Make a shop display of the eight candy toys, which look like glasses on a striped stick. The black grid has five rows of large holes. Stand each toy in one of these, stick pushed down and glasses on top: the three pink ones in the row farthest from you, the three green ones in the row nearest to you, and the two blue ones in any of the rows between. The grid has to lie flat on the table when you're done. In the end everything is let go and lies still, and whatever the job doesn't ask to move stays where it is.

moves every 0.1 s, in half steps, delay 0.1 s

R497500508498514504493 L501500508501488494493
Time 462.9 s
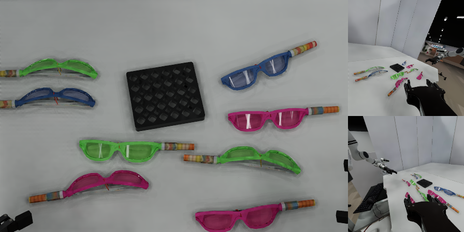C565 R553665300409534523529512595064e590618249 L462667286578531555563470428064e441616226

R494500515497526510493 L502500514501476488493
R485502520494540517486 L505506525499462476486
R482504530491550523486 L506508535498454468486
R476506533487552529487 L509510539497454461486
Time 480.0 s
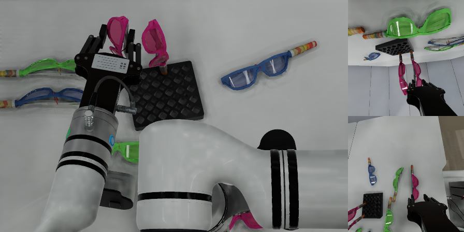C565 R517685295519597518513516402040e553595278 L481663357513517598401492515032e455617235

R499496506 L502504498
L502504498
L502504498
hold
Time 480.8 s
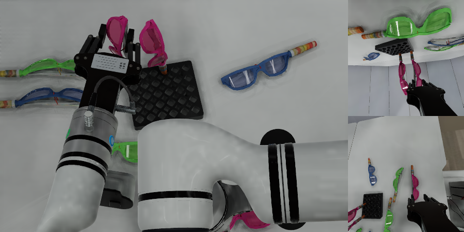C565 R517685296519596518513516402040e553593280 L481663357513517598401492515032e455617235

R503526504 L500502498498500500514
R507550511500502502500 L500502498498500500509
R507550505 L496500498500500500505
R506540503 L496492500
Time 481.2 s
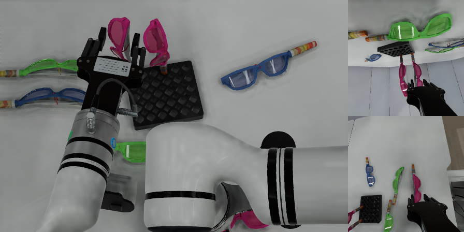C565 R518691298519597518512516402040e553594279 L482665356514519597401493515040e455617234

R502526500 L494494485
R502516498e492492503 L493494473
R500508498498500500493e493486507 L490500452500500502500e474508451
R498500504500500500493 L487504438497502506500e469506438
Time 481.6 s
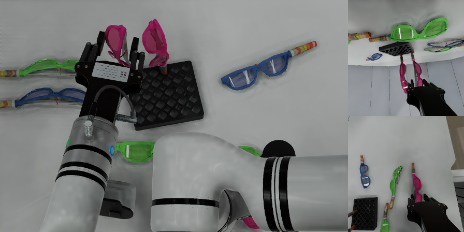C565 R519696298518597518512515402039e552595278 L482663352514517597402492516040e454618229

R500502502500500500495 L478510433489508525493
L474514432483516544493
R500504498500500500493 L471518440480518548486
R500504498500500500493e493488505 L470522446480518550486
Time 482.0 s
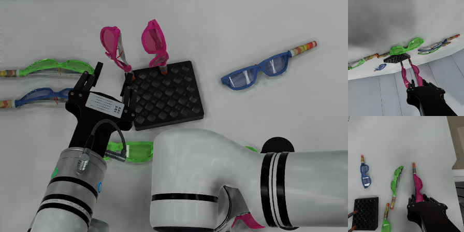C565 R519696298518597518512516402034e551594278 L479665340518529594408471527033e451619215

R500502498500500500486e493484507 L477522457482520550487
R500500500500500500486 L478522465482520548493
R499472506501504508486 L471522476482520552500
R498444514504508517493 L468522484481520554500
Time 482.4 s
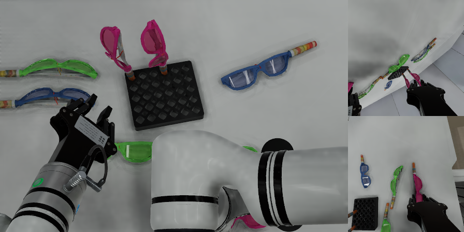C565 R518695298517597518512516402030e553592280 L475670331517549586430445545019e456619208

R503422541510518533493 L470520494483522554500
R506412551512526548493 L473520503484522552500e465500540
R512420564514528550490 L475520511484522552500e455496557
R512430568512530550490 L468518518485524557500
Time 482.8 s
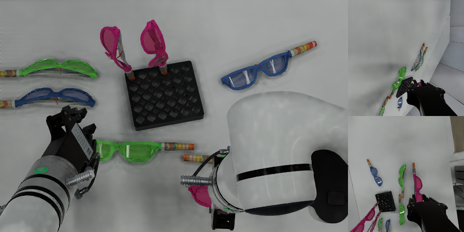C565 R515679305491597524492523403030e574587288 L469677329508565575461432563018e453619214

R508438567512528552490 L471520525483524554500
R508446569512528552490 L478518532483524554500e471482591
R506458569510528552490 L482512536486520549500e470474595
R502464569508526551490 L481506540491520545500
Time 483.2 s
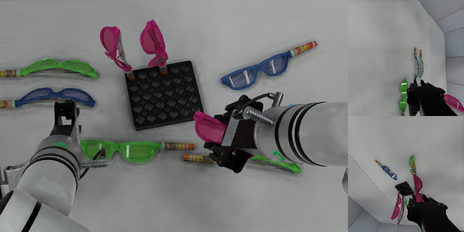C565 R514664321461583540462525411030e598589283 L464683333493575566499434575018e448617229

R498474566508526553490e558556420 L488504537494514530500
R496480568507526555490e532568415 L496504532496508518500e493474558
R491494559505526555490 L500500518497504508500e485478542
R483494560507526557490 L495490511
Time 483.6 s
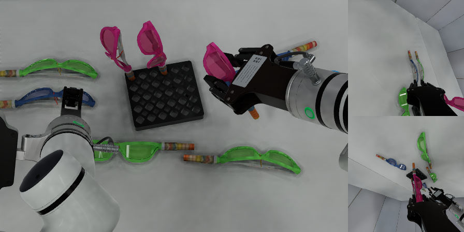C565 R515657340443559557438514423030e608600267 L462686339484576563517440578018e447613242

R477500556509524559490 L494494503
R473504553509522559490 L500496502
R471508541508520553490 L500496502e482486516
R468504534510518550490 L500496502e478484517
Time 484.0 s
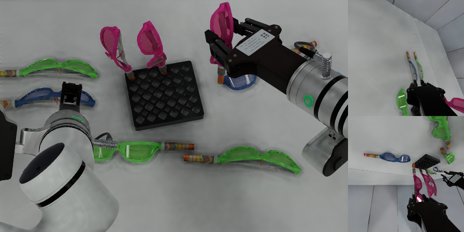C565 R516658355439530573422493438030e599612256 L462685339483576562518440578018e446612244

R467502520508510537490 L493494505
R466494512505506529490
R475484507504502519490
R478486497503498508490
